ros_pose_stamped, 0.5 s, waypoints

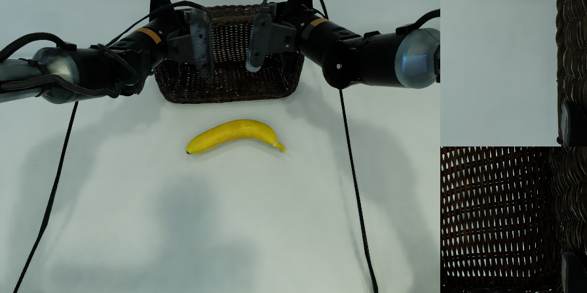R 527 -87 181, 90 32 -30, 33 -3 94, 16. L 526 74 177, 89 -35 -31, -34 -3 -94, 14. Camera 57 6 512, 50 2 -86, -1 -100 -4
right_pose: {position: {x: 0.5272, y: -0.0866, z: 0.1812}, orientation: {x: 0.510, y: 0.625, z: 0.507, w: 0.305}}
right_gripper: {position: 0.0161}
left_pose: {position: {x: 0.5259, y: 0.0742, z: 0.1768}, orientation: {x: -0.504, y: 0.632, z: -0.510, w: 0.294}}
left_gripper: {position: 0.0143}

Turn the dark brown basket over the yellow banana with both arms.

right_pose: {position: {x: 0.4591, y: -0.0975, z: 0.1986}, orientation: {x: 0.425, y: 0.587, z: 0.567, w: 0.392}}
right_gripper: {position: 0.0000}
left_pose: {position: {x: 0.4567, y: 0.0659, z: 0.1961}, orientation: {x: -0.421, y: 0.590, z: -0.569, w: 0.389}}
left_gripper: {position: 0.0000}
